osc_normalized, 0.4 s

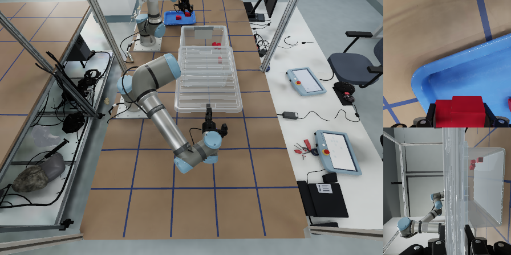R 511 -561 231, 2 100 0, 0 0 -100, 23. L 381 695 92, 16 21 -96, -94 33 -9, 55. Camera 424 -1124 1007, -1 48 -87, 100 0 -1

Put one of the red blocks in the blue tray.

[0.000, 0.000, 0.000, 0.000, 0.000, 0.000, 0.99, -0.008, 0.013, -0.225, 0.000, 0.000, 0.000, 0.67]
